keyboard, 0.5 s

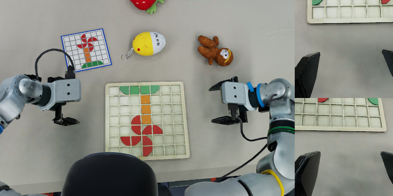R 232 785 283, -69 73 6, -3 -11 99, 81. L -122 784 273, 56 82 8, 8 5 -100, 81. Camera 850, 7 93 35, 100 -7 0

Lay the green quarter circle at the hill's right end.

R> f1 s1
